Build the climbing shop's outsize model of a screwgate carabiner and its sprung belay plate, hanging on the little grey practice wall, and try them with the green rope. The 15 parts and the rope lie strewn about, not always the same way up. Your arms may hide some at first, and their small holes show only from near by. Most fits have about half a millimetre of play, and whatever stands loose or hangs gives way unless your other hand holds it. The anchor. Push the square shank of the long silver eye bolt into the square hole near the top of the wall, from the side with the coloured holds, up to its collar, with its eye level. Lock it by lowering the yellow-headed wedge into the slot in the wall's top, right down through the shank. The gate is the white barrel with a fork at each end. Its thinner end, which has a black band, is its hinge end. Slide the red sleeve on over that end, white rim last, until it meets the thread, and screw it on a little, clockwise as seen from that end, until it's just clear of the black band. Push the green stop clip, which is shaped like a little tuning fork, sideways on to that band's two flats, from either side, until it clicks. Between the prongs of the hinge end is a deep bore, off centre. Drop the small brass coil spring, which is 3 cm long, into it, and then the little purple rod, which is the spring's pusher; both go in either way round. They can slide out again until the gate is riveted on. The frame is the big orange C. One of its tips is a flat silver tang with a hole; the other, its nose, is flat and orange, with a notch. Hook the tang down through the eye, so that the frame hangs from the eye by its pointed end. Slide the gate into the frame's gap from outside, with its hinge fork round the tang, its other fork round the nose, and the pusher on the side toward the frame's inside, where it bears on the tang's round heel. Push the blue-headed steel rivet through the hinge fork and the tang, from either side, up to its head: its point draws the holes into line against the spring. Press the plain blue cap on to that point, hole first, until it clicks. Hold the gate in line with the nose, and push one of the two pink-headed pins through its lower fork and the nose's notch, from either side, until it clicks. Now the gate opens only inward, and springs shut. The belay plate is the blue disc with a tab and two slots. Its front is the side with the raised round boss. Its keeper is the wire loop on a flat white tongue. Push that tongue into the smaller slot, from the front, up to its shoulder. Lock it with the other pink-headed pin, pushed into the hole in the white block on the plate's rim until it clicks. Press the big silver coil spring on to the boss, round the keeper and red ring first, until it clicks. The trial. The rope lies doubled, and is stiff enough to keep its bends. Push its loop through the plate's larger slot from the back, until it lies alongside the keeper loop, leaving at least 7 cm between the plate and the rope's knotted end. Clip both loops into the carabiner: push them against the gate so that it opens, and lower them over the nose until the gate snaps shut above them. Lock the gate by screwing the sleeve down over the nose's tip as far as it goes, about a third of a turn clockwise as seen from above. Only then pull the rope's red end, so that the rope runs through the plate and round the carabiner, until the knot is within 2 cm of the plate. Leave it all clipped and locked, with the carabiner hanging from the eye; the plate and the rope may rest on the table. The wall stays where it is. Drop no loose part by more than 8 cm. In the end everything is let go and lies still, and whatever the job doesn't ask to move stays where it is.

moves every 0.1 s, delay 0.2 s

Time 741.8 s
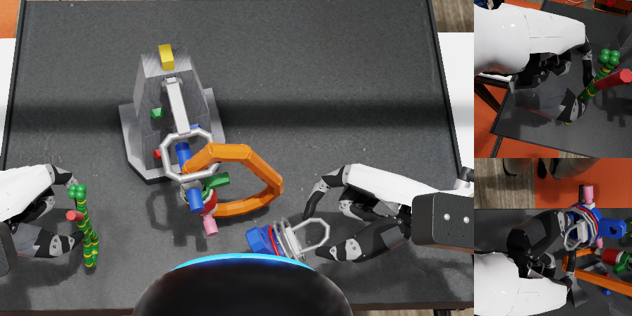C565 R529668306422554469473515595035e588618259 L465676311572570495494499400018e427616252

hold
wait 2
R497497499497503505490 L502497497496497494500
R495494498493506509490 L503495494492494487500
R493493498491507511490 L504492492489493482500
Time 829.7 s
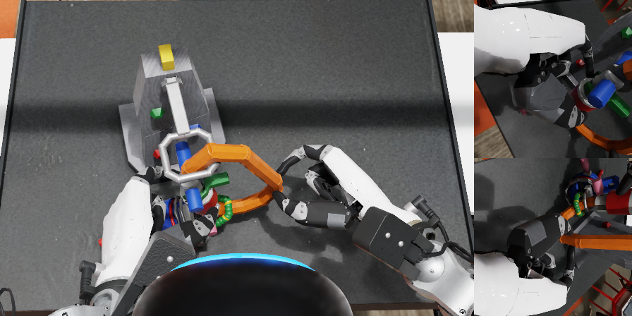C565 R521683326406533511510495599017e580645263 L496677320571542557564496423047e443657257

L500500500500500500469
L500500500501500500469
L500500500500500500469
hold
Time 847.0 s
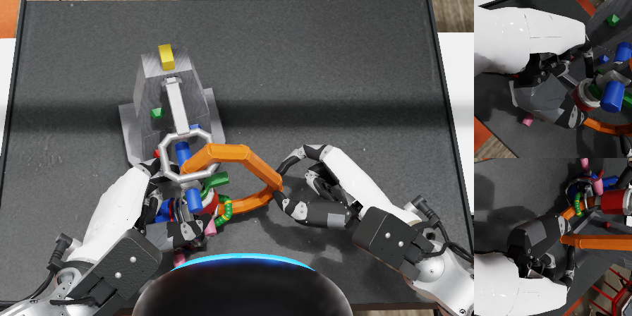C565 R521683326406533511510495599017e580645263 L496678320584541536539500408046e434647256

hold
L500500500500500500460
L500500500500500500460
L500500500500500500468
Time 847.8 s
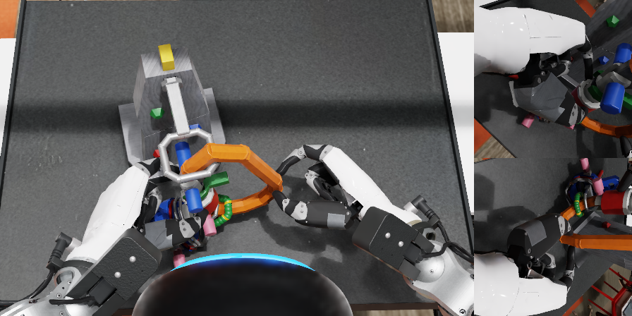C565 R521683326406533511510495599017e580645263 L496678320584541536539501408037e434646256

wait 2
L500500500500503500490
L500500500501505501490
L500501500501508501490
L500501501502508501490
L500501500502509501490
L500501500501509501490
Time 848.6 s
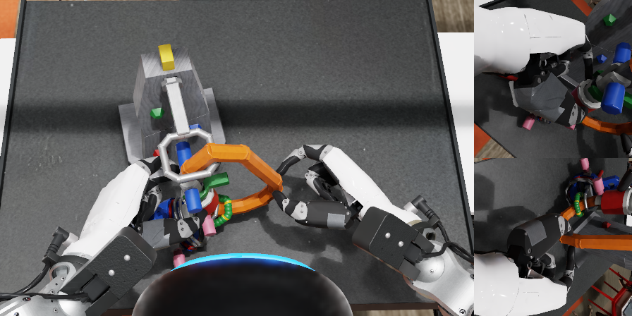C565 R521683326406533511510495599017e580645263 L496678321586541531533502405037e433645256

L500501500501509501490
L500501500501509501490
L499501500501508501490
L499501500501508501490
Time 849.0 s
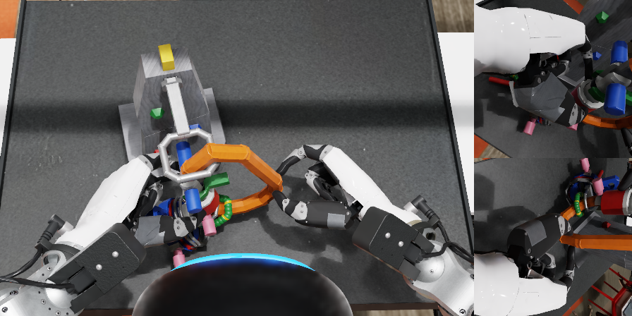C565 R521683326406533511510495599017e580645263 L496678321588541522523504403036e432643257

L500500500500500500490
L500500500500500500490
hold
hold
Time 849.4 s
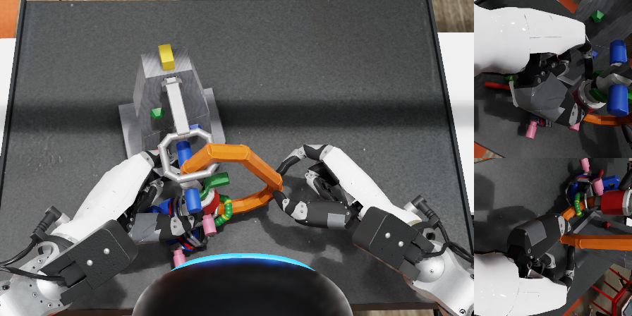C565 R521683326406533511510495599017e580645263 L496678321589541520519506402036e432643257

hold
hold
L500500500500502500490
L500500500500504500490
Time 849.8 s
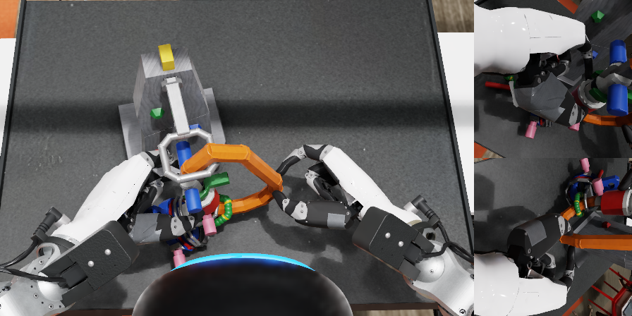C565 R521683326406533511510495599017e580645263 L496678321589541519518506402036e432643257

L500500500501505500490
L500500500500500500490
L500500500500500500490
hold
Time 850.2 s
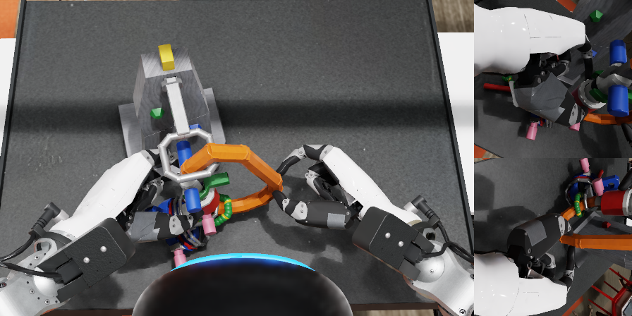C565 R521683326406533511510495599017e580645263 L496678321590541516515506401036e432643257

hold
hold
L500500500500500500522
L500500500500500500522
L500500500500500500518
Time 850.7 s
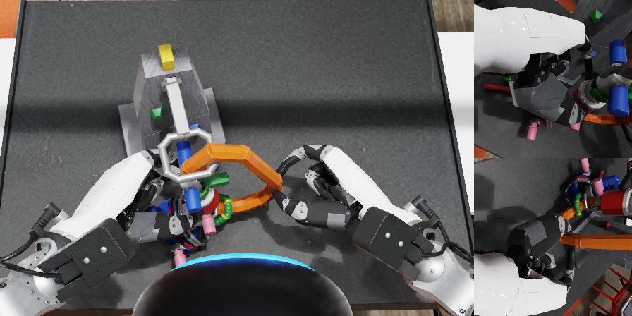C565 R521683326406533511510495599017e580645263 L496678321590541517515506401036e432643257

L499499502500499500506
L499499502
L499499502
L499498501
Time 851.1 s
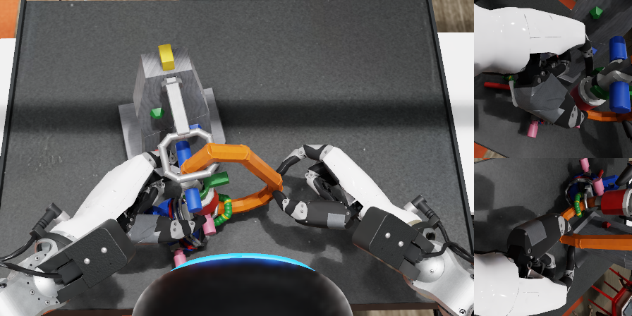C565 R521683326406533511510495599017e580645263 L496678321590541515514505401046e432643257

L500498502
L500498502
L500498502
L500498501
L500498501
L500498501
L500498501
L499498501
L499499501
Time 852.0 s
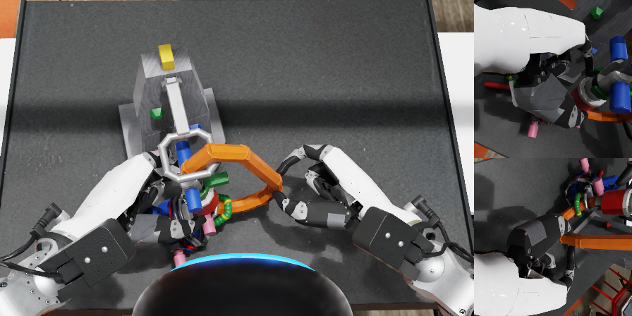C565 R521683326406533511510495599017e580645263 L496678321590541515515505401046e432642257

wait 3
L490495499
L480491498
L474491497500499501500
L475492498500499501500
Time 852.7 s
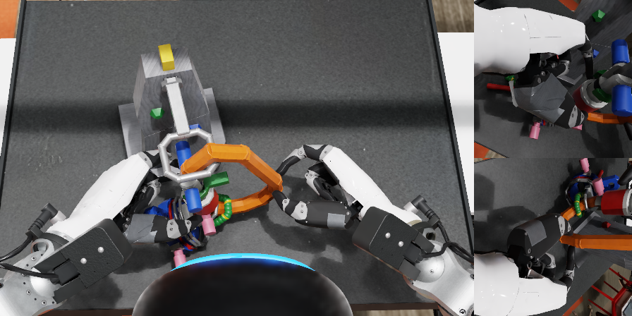C565 R521683326406533511510495599017e580645263 L494678320589542516515505401046e431641257

L475507498499497507490
L475521499497495512490
L479524499497494512500
L477530498495494514488
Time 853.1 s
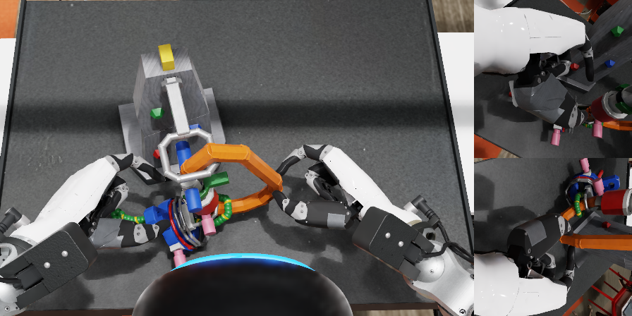C565 R521683326406533511510495599017e580645263 L484678319586548518518504402044e428635253

L476533497495494516489
L478530497495494514500
L477531497495494515495
L478529497495494514494
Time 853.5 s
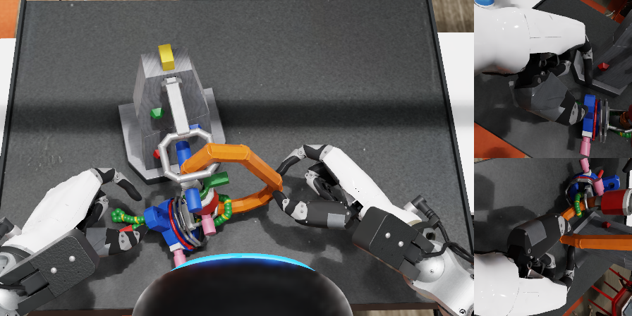C565 R521683326406533511510495599017e580645263 L477688318576562520524502403032e428635253

L478529497495495514500
L484520497497496510500
L486517498498497509500
L487515498498497508500
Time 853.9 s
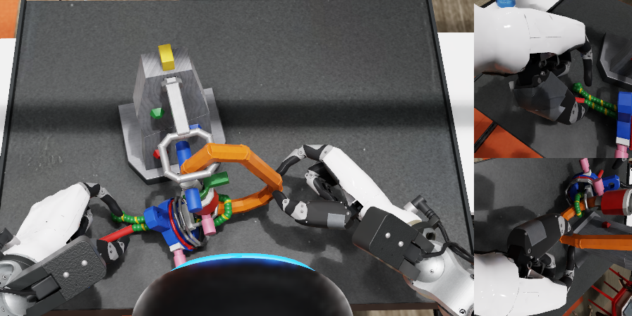C565 R521683326406533511510495599017e580645263 L472696317566572521530500404027e429636254

L488516498497498508500
L488514499498498507500
L489512499498498506500
L490511499499498506500
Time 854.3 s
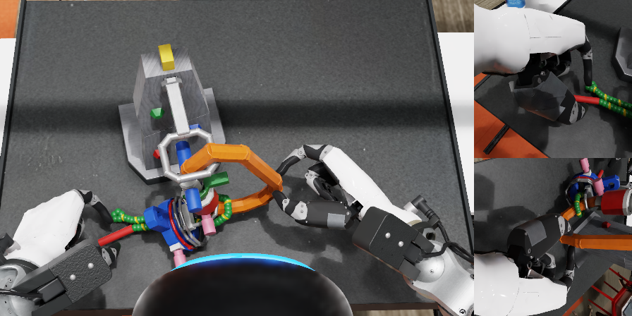C565 R521683326406533511510495599017e580645263 L469700316560577520532500405027e429638254

L491509499499498505500
L492509499499498505500
L491509499499499505500
L493507499499499504500
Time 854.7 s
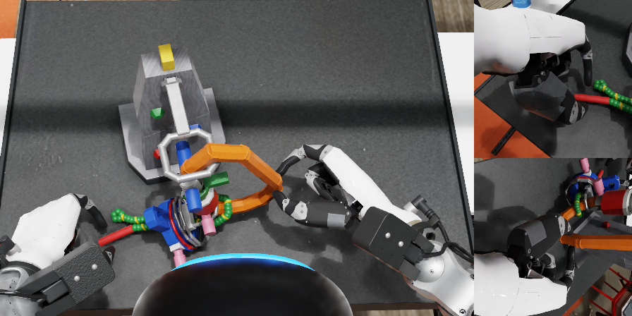C565 R521683326406533511510495599017e580645263 L467703316557580521534500406027e430639255

L494505500500500503500
L497502500
L498502500
L498501500
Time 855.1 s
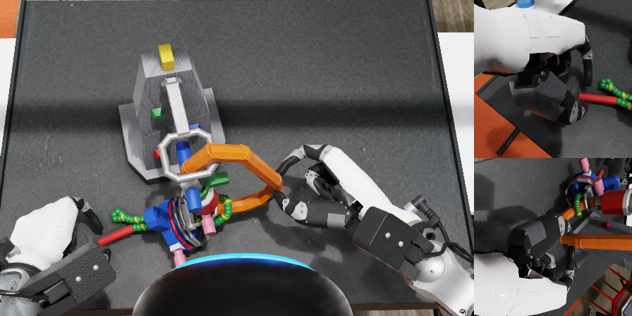C565 R521683326406533511510495599017e580645263 L465704316555581520535500406027e430639255

L498501500
L498501500
L498501500
L498501500
L498501500
L498501500
L498501500
L498501500
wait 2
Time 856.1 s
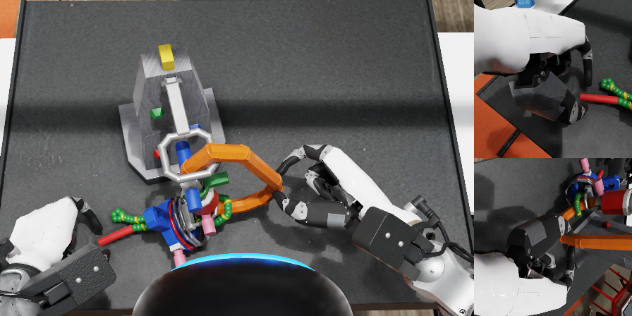C565 R521683326406533511510495599017e580645263 L465705315554582520534501406027e430640255

hold
L501504502
L503507503501500499500
L504508504501501498500
L504507503502501498500
L503505502
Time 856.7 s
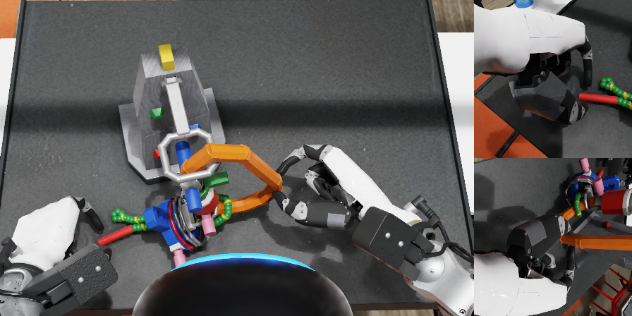C565 R521683326406533511510495599017e580645263 L466706316555581521534501406027e431641255

L504506501
L504507501
L505507501
L503504500
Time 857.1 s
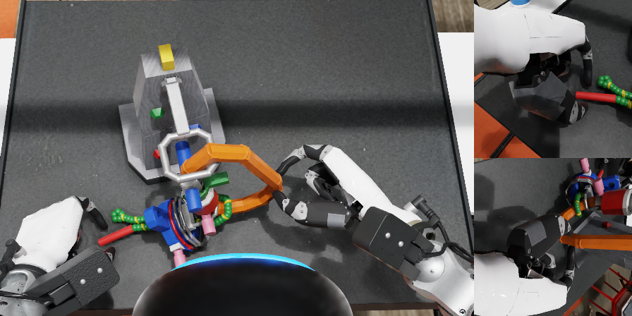C565 R521683326406533511510495599017e580645263 L467709317556580522534502406027e432643256

hold
hold
hold
L501501499500500499493
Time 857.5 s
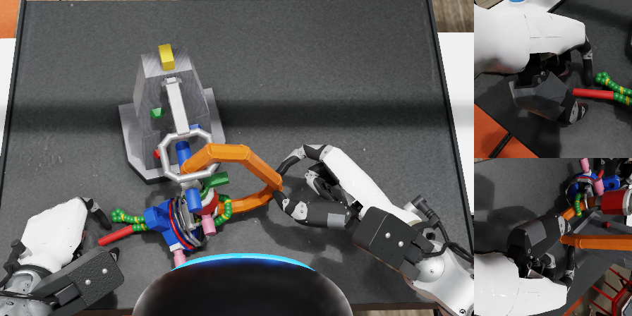C565 R521683326406533511510495599017e580645263 L467709317556580522534502406027e432644256

L501501499499501499493
L501501500500501499490
L501501499499501499493
L500501500500500500493
hold
